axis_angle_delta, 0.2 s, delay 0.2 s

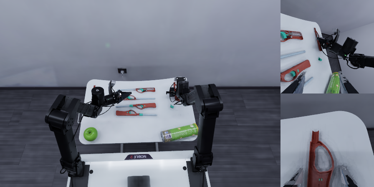R 483 -283 19, 70 -3 -71, -4 -100 0, 54. L 382 46 155, 40 -89 -23, -26 -35 90, 46. Camera -96 -13 996, 50 -1 -87, -4 -100 -1

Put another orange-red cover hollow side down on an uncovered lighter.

right position: 1.0 0.0 -0.7; rotation: -0.31 -0.61 0.72 0.5; gripper: 5.5
left position: 0.0 0.1 1.7; rotation: -0.66 0.40 0.64 20.1; gripper: 4.6
